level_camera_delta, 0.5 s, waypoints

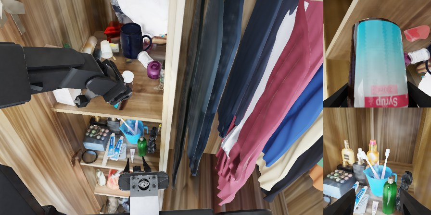R -69 759 410, -18 1 98, 98 -1 18, 50. L -99 469 492, 34 78 52, -55 -29 79, 61. Camera 977, 3 75 66, 100 -3 0

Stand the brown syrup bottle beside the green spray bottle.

R500500500500500500501 L501532403488524510460
